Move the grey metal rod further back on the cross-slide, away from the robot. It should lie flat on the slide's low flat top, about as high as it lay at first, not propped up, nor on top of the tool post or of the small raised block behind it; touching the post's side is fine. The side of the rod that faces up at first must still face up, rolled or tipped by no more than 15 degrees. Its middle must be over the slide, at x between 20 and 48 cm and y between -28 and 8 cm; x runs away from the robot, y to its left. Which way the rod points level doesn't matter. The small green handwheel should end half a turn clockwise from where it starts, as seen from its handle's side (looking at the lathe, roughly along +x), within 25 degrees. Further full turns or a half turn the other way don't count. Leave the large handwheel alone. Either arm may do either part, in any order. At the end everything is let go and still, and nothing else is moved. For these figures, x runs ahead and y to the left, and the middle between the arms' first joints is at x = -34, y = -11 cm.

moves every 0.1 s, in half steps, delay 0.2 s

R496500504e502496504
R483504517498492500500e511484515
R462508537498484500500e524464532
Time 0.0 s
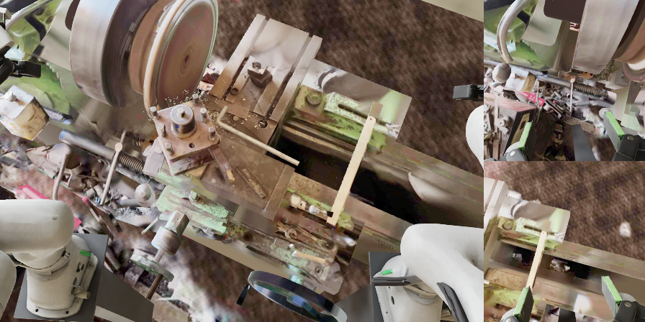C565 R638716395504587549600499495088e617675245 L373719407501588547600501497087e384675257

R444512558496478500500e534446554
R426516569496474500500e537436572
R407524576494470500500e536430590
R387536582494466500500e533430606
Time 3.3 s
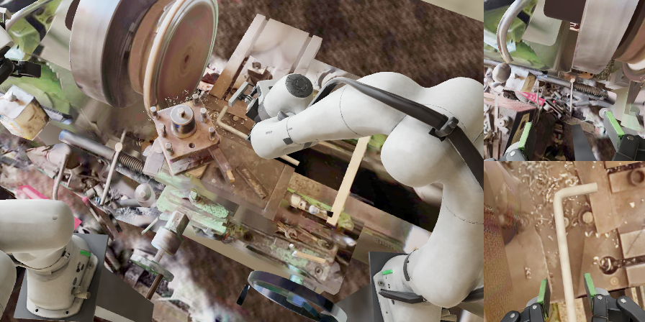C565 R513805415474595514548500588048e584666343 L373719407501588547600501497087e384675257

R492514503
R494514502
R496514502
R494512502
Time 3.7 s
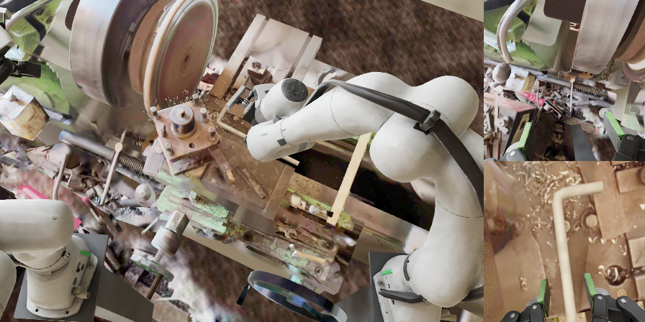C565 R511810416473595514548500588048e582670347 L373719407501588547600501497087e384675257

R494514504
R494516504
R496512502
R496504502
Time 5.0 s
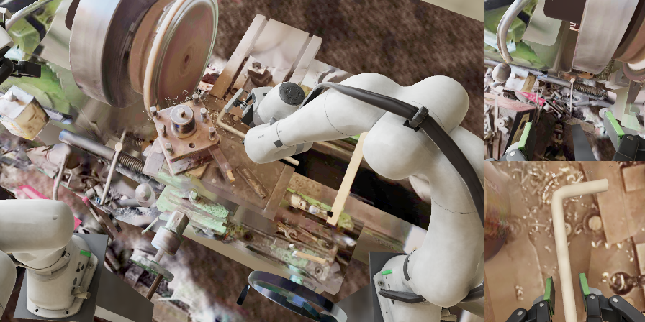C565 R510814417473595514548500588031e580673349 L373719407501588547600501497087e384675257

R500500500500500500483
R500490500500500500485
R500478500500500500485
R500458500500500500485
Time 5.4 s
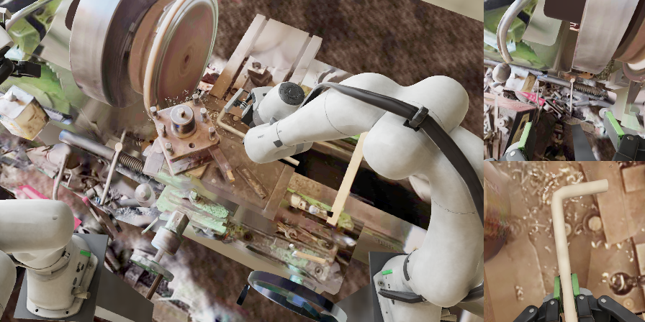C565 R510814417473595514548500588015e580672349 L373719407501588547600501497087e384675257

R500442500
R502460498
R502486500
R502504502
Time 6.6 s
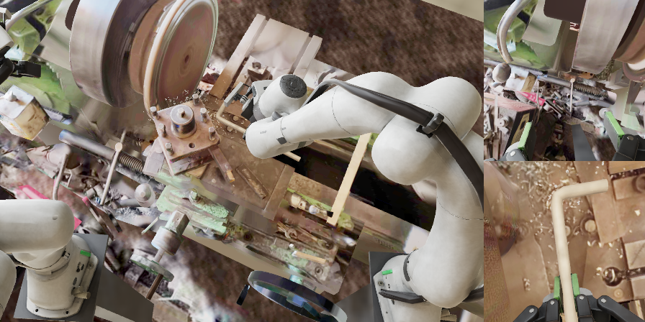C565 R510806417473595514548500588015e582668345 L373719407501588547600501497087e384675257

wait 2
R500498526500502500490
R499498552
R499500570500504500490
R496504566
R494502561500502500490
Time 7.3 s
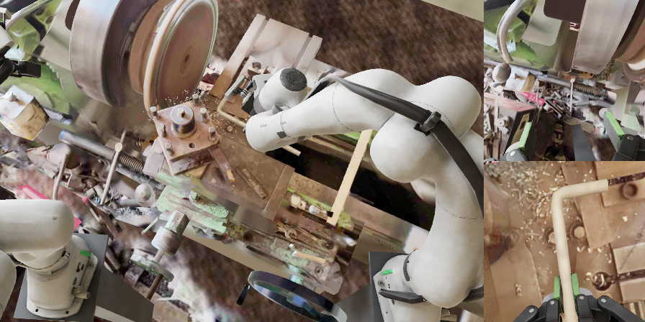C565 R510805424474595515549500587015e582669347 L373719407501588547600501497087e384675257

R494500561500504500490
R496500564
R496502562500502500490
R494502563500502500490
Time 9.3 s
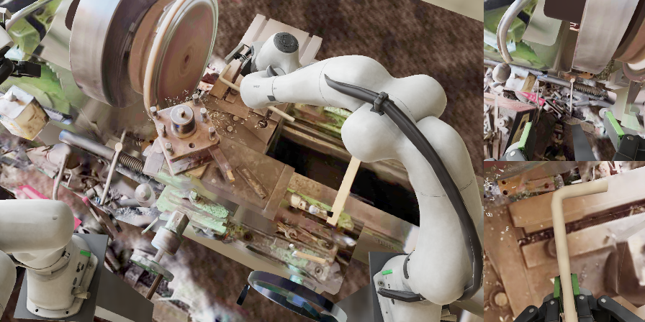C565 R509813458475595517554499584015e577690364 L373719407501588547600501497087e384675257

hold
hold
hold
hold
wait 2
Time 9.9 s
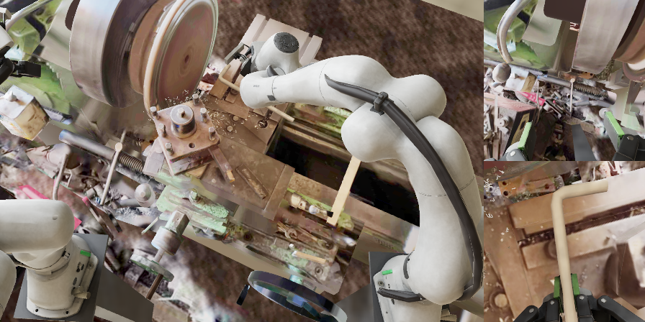C565 R509814458475595517554500584015e577690364 L373719407501588547600501497087e384675257

R500502500500502500524
R500502500500502500524
R500502500500502500524
R502504496498500498515
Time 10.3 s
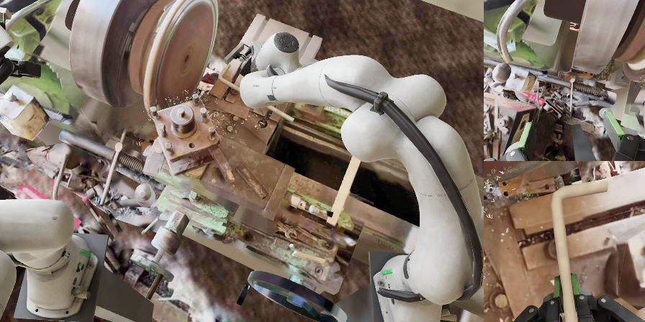C565 R509813458474595517554500584020e577690364 L373719407501588547600501497087e384675257

R510478493498500498507
R515450491
R533414478
R544400469
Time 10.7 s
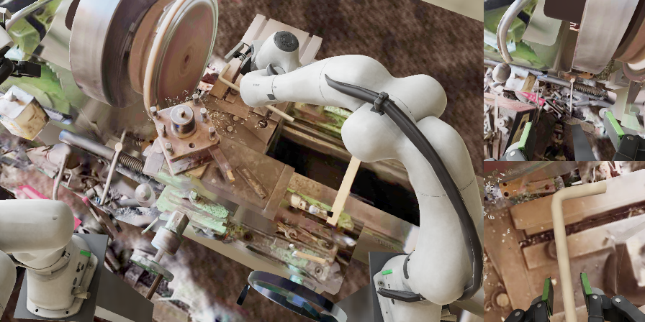C565 R509811458475595516554500584040e578688362 L373719407501588547600501497087e384675257

R559404460
R567416453
R544460469
R515492487
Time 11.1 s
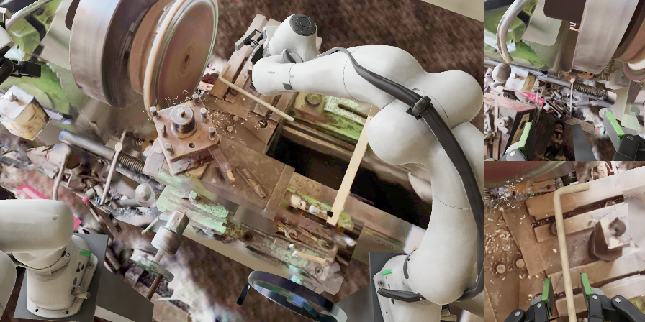C565 R518790452475595516554500584040e585673354 L373719407501588547600501497087e384675257

R496514502
R498508504
hold
hold
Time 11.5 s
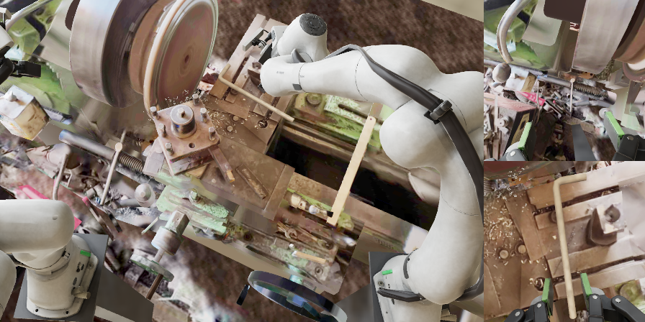C565 R522788450475595516554500584040e589668351 L373719407501588547600501497087e384675257

hold
hold
hold
hold
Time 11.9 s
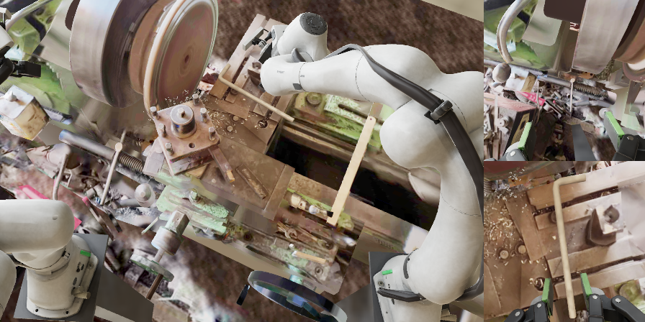C565 R522787450475595516554500584040e589668351 L373719407501588547600501497087e383675257

L510500499e498500500
L540502497498504500500e490502499
L584504490494508500500e476502498
L625506480492512501500e464506496
L652510462492514503500e456508495
L668516439492514505500e448512495
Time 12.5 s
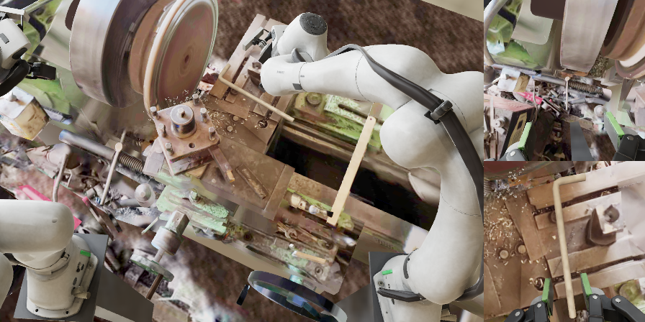C565 R522787450475596516554500584040e589668351 L385720406503590544600501492087e380675257

L676524410490516507500e440516496
L676534380491518509500e430516501
L664542351495516512500e424520505
L641550324499514514500e418526507
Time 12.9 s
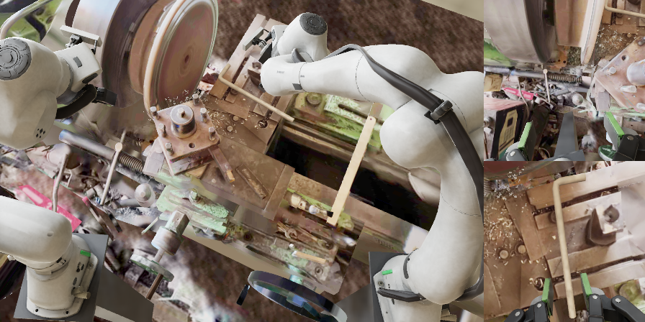C565 R522787450475596516554500584040e589668351 L421724391504593538598505479087e368677257

L607558306501514516500e413530514
L571564301505514516500e409530522
L535568303511512513500e408532530
L501572311515512511500e404538538
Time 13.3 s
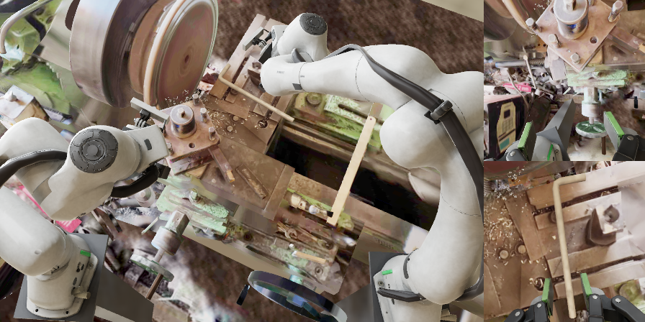C565 R522787450475595516554500584040e589668351 L448736353498593537593516467087e350682260

L471572332519510509500e409538546
L450570357520508507500e419534551
L438564384522508505500e429532555
L434556408520508501500e437532554
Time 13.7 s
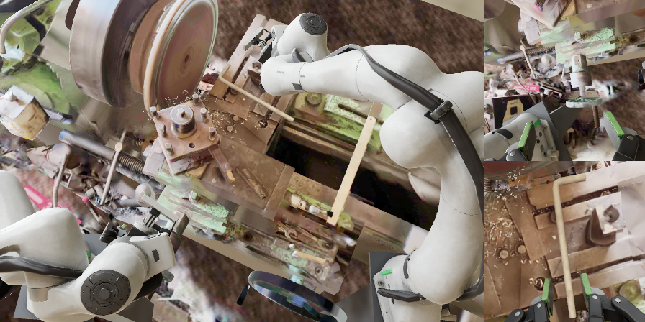C565 R522787450475595516554500584040e589668351 L446751315494587548588528461087e331689269

L437548434518506497500e447530552
L445538456516504497500e459524545
L458528473512504497500e472518534
L477516485506502498500e485510517
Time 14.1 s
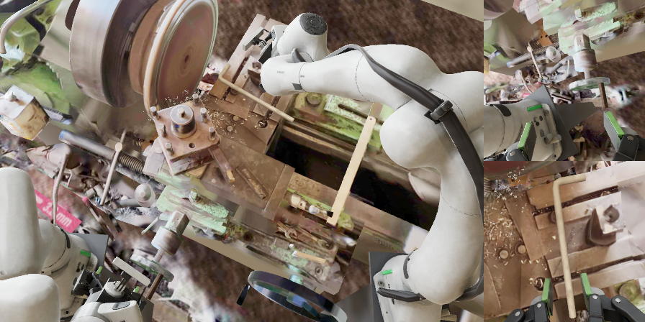C565 R522787450475595516554500584040e589668351 L433762297497579561585534461087e319695280

L494506494e494506504
hold
hold
hold
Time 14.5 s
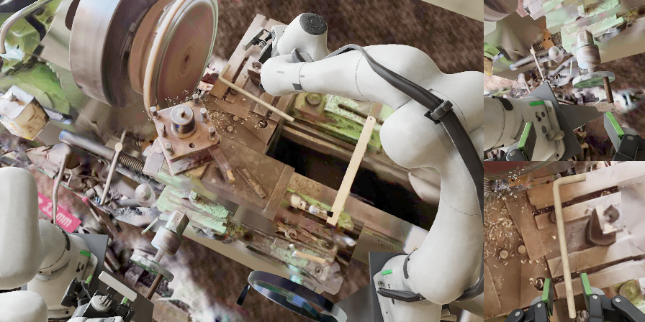C565 R522787450475595516554500584040e589668351 L429764294498577564585534461087e315697284

hold
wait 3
L508528499507502487465
L516554497514502475465
L518572499520504469467
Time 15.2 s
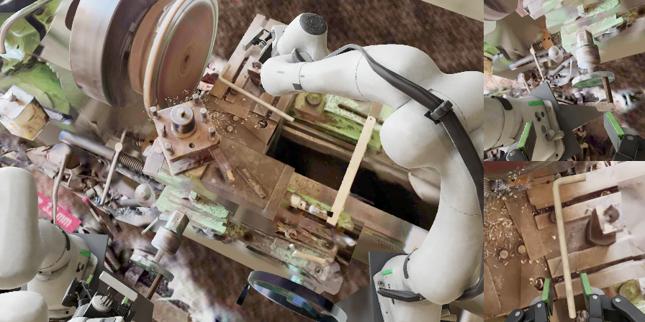C565 R522787450475595516554500584040e589668351 L429765294500576565586534461086e315698284

L518566499518504469477
L518564497516504471487
L518566495516502471500
L518566495518502471500
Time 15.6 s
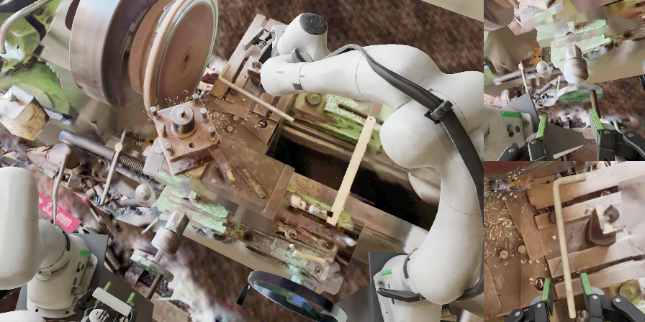C565 R522787450475595516554500584040e589668351 L433778294517565574591519462053e312707284

L520566495520502471500
L522564495518502471500e499576482
L520564493516504471500
L520562501516504471500
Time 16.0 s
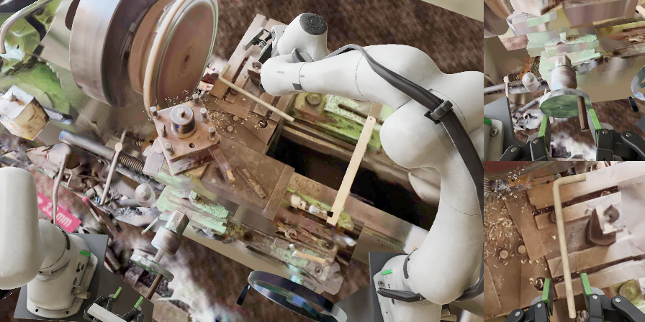C565 R522787450475595516554500584040e589668351 L437792293531549581593504462052e311720281

L521562509518504471500
L514536505511502483500e514514475
L515528509503500492500e520486465
L513520517500498496500
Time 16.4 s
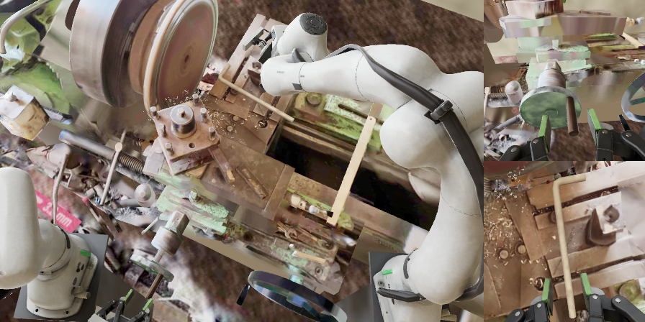C565 R522787450475595516554500584040e589668351 L441805294542531585591491459052e311735279

L518526523
L517522515504504494500e511506483
L509516507500502494500e511490483
L504508506
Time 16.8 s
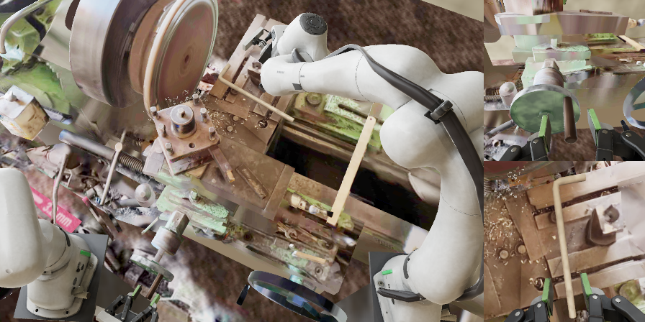C565 R522787450475595516554500584040e589668351 L444810298542528586591489460052e315735272

L507506508
L507504508
L505506508e509484487
L507506508e513480481
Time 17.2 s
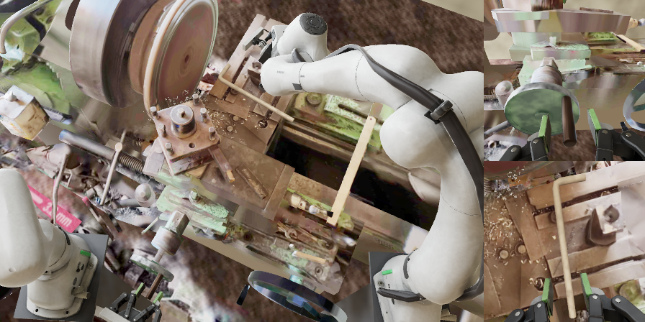C565 R522787450475595516554500584040e589668351 L446812300542528586591487460052e317734269

L507508508
L507504508
hold
Le500492500
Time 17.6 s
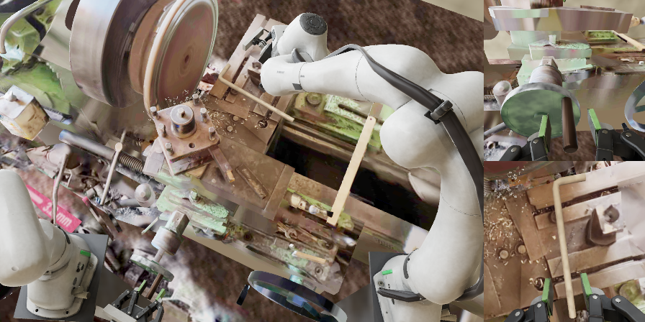C565 R522787450475595516554500584040e589668351 L447814302542528586591487460052e319732267

L500498496e500490498
hold
hold
hold
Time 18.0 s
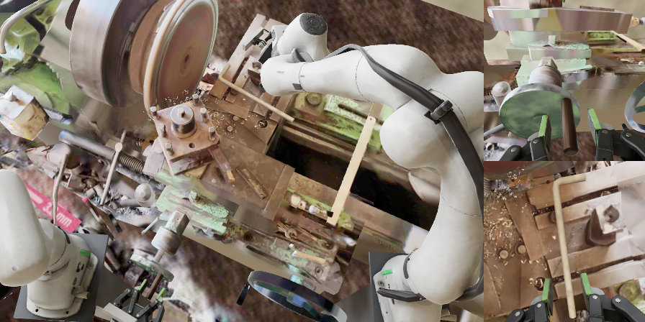C565 R522787450475595516554500584040e589668351 L447814303543528586591487460052e319732266

hold
hold
hold
hold
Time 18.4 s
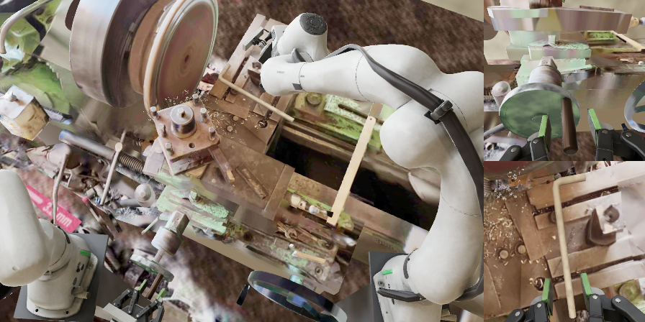C565 R522787450475595516554500584040e589668351 L447814302543528586590487459052e320731266

L498500500502502500460
L498500500502500500460
L498500502500500500460
L500500502500500500460e507486489
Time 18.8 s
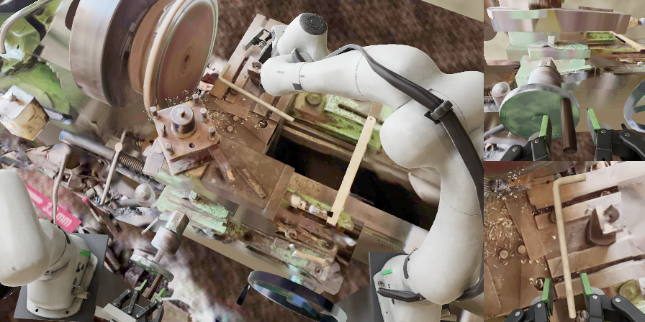C565 R522787450475595516554500584040e589668351 L447814302543527586590487459045e319731266

L500502500500500500470e509484489
L500502500500500502480
L506508498507500516482
L512514495514500531482
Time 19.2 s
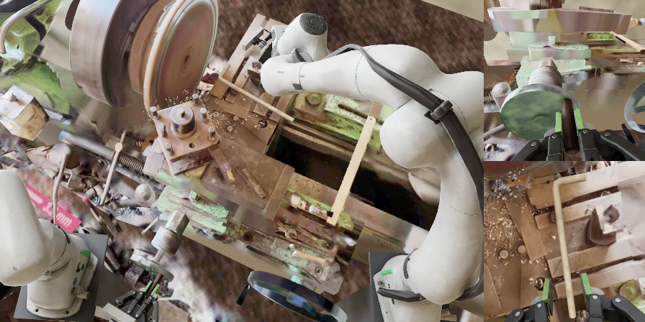C565 R522787450475595516554500584040e589668351 L447814303543527586590487459018e321729265

L514520495516498537482
L512520495516498537490
L510520495516500535490
L510522495516500535490
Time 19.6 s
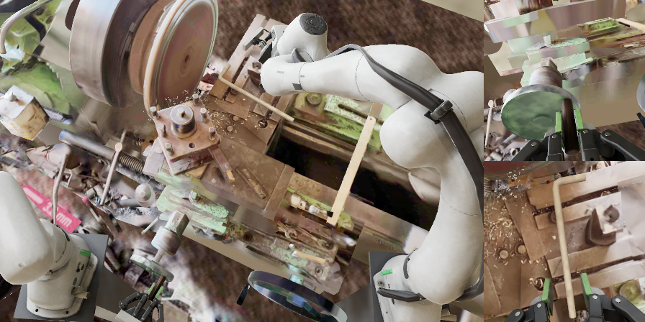C565 R522787450475595516554500584040e589668351 L449816302537527589590511459018e327729258

L508522497518500535490
L506522498518500537490
L504522498516500535490e556494464
L502522500516498535490e556496468
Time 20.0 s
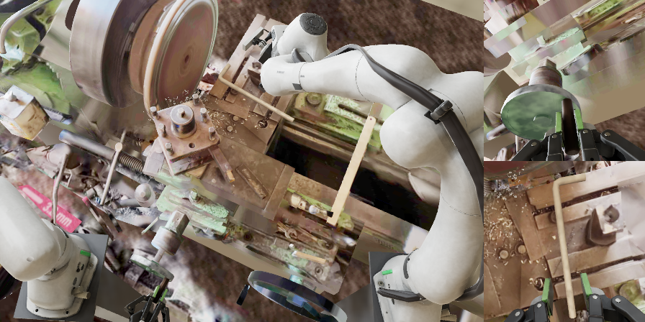C565 R522787450475595516554500584040e589668351 L450819301531525592585536461018e336728251

L500524500516498535490
L500524500518498537490
L498524502518500537490
L496522502516500535490
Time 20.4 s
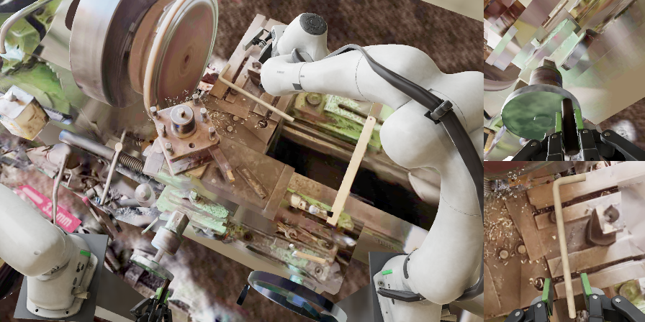C565 R522787450475595516554500584040e589668351 L451824301525521595571562467018e346728245

L494522504516500535490
L492522505516500535490
L490520505518498535490
L488520507518498535490
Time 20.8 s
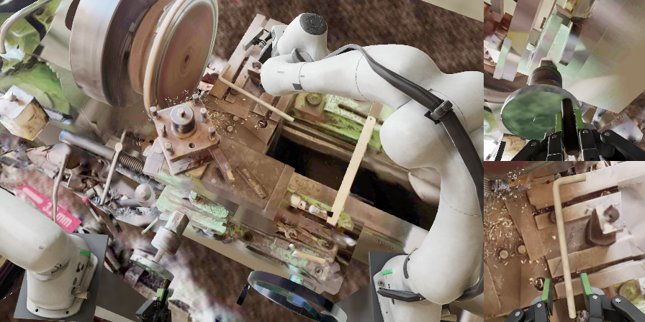C565 R522787450475595516554500584040e589668351 L450829301519515597548585478018e356731241

L488518507518498535490
L486518507518500535490e543506489
L484516507516500535490e542504491
L485514509516498535490
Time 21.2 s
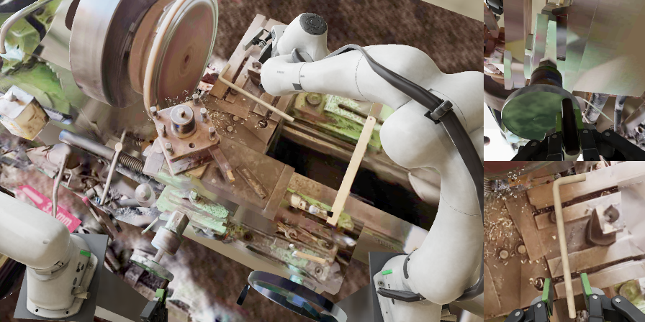C565 R522787450475595516554500584040e589668351 L449833302517507598524597490018e363734239

L483514509516498535490
L481512509518500535490
L481510509518500535490
L481508509518498535490
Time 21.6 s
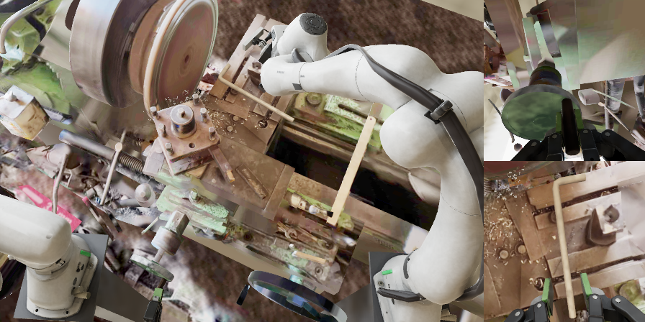C565 R522787450475595516554500584040e589668351 L446836303516499599497600502018e370736238

L479506509518498535490
L479504509518498535490
L479502511518500535490
L479500511518500535490e496514502
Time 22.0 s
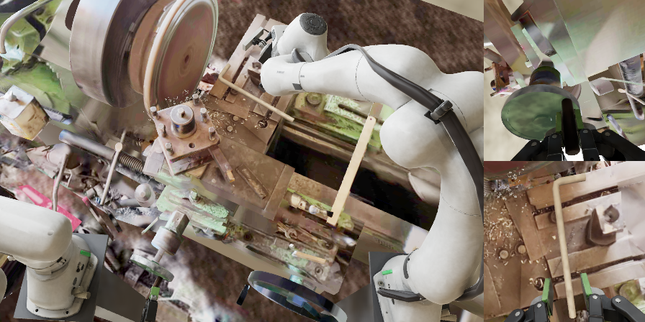C565 R522787450475595516554500584040e589668351 L443838305517491598470594514018e373739238

L479498509518500533490e490514503
L479496509518500533490
L479494509518500535490
L479492509516498535490
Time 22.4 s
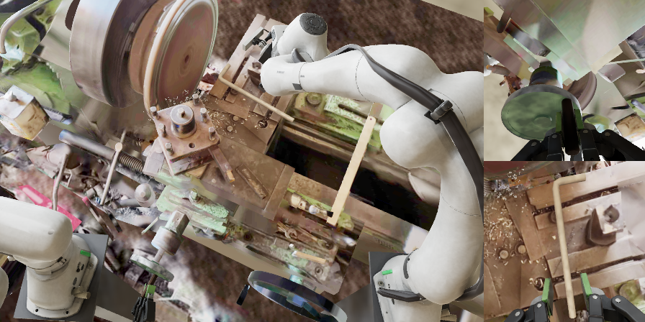C565 R522787450475595516554500584040e589668351 L439840306521483596446580526018e373742238

L479490509516498533490e484504503
L481490509516498533490e474504504
L481486509518502535490
L481486509518502535490
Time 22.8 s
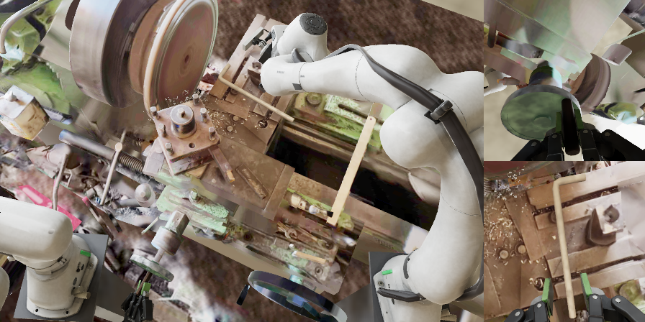C565 R522787450475595516554500584040e589668351 L435839308526478594427559534018e372743238

L482484507516500531490
L486484507512498525490e476492504
L488486505511498521490e464496506
L488482505514502525490
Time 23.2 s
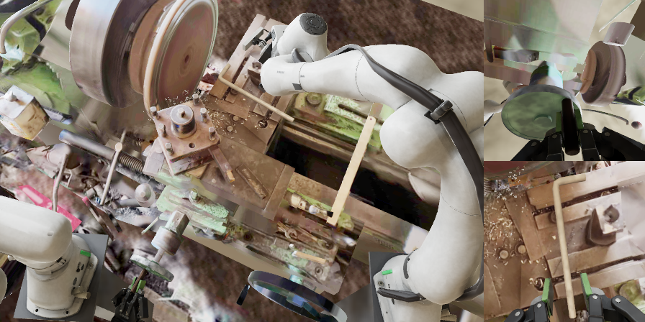C565 R522787450475595516554500584040e589668351 L431838310532474591415535540018e368743239

L486480507516502533490
L492484505509500519490
L498490500e490492501
L500492500e488500503
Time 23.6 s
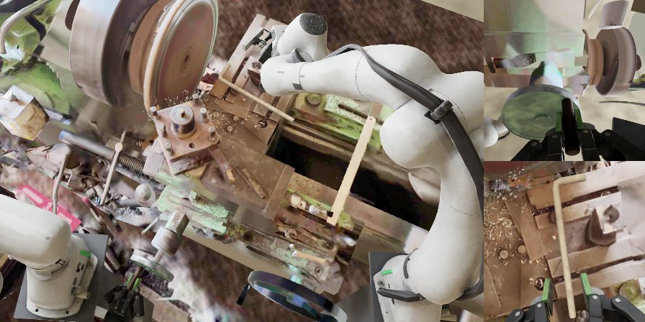C565 R522787450475595516554500584040e589668351 L429836311538472588411513543018e363742240

L500492500
L500492500
L500494500
L500494500
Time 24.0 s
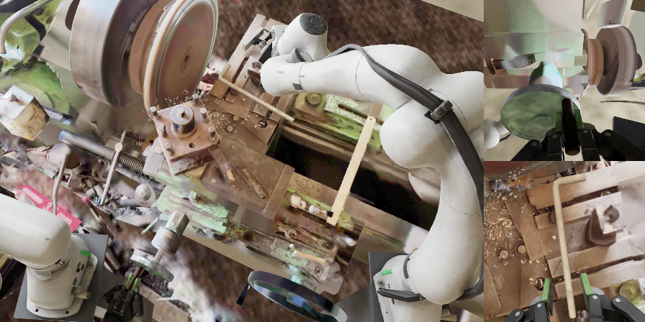C565 R522787450475595516554500584040e589668351 L428836311538473588410512543018e362742240

L500494500
L500494500
L500494500
L502494500
L502494500
L502494498
L502496498
L502496498
L504498498
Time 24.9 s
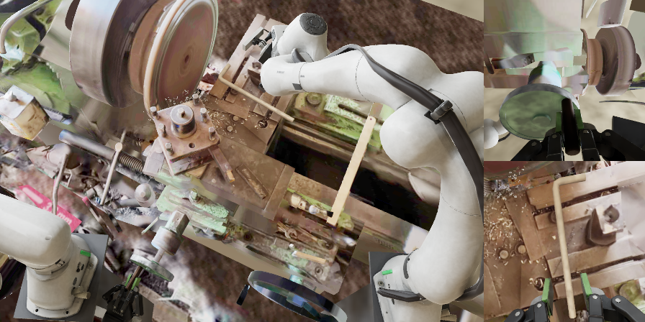C565 R522787450475595516554500584040e589668351 L428835311538472588410513542018e362741240

L504498498500500500526
L504498498500500500526
L504498498500500500526e474508508
L500522496494500504518e467514512
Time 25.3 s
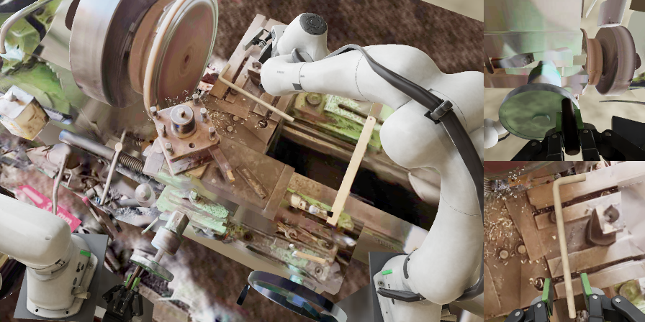C565 R522787450475595516554500584040e589668351 L428834311537471588410513542021e361741240

L478492475498502502509
L465460450
L457440431
L462440434496496502500e445442518
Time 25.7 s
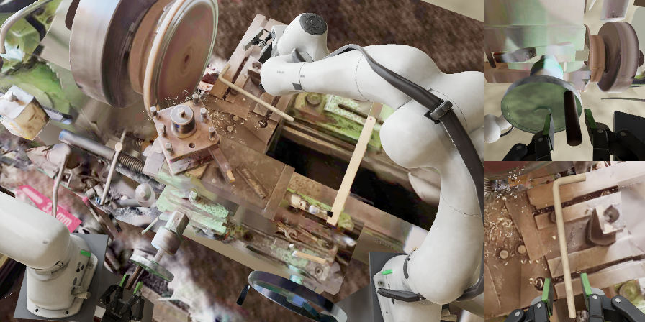C565 R522787450475595516554500584040e589668351 L427831308539470587411512544044e356740242

L482472471e451484519
L494498494
L499510508
L504510504496494500500
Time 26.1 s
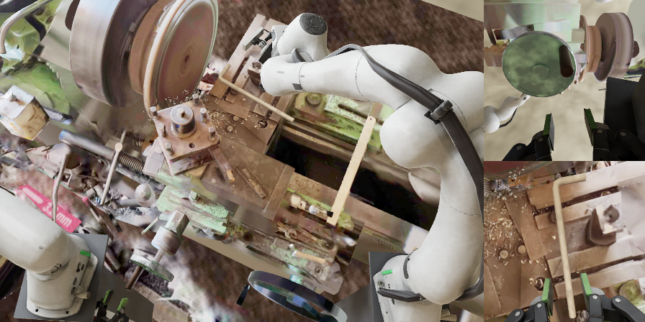C565 R522787450475595516554500584040e589668351 L420821297539471587411512544043e349730244

L502508498
L498506498
L498504500
hold
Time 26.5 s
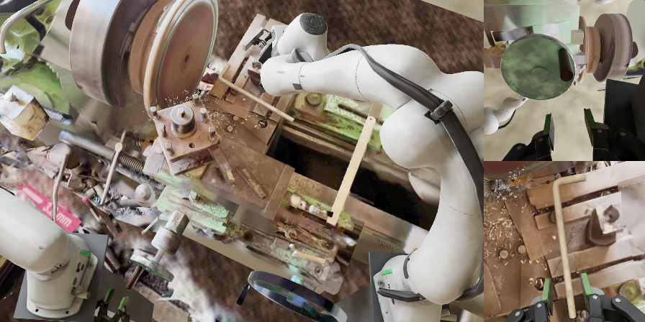C565 R522787450475595516554500584040e589668351 L421822298538472588410513542043e349731244

hold
hold
hold
hold
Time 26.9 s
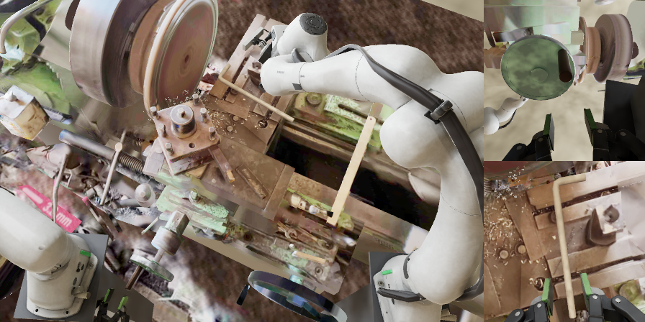C565 R522787450475595516554500584040e589668351 L421822298538472588410513542043e348731244

hold
hold
hold
hold
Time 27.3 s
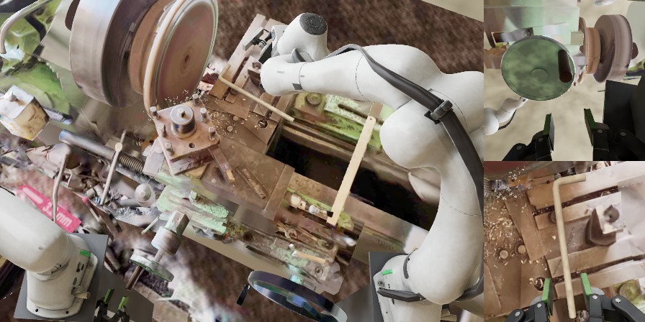C565 R522787450475595516554500584040e589668351 L421822298538472588410513542043e348731244

hold
hold
hold
hold
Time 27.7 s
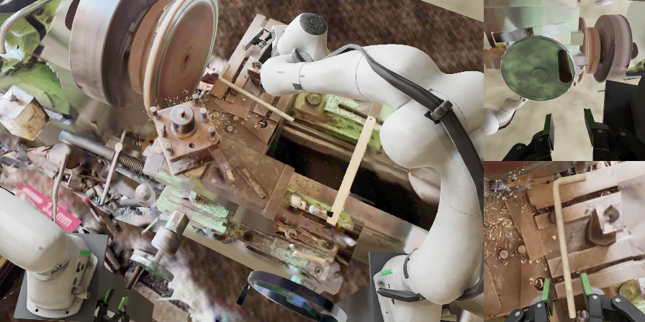C565 R522787450475595516554500584040e589668351 L421822298538472588410513542043e348731244

hold
hold
hold
hold
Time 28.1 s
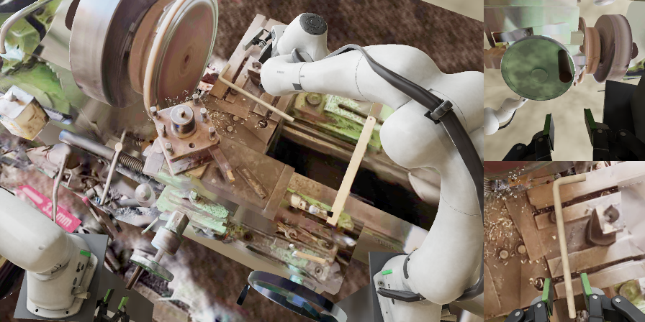C565 R522787450475595516554500584040e589668351 L421822298538472588410513542043e348731244

done
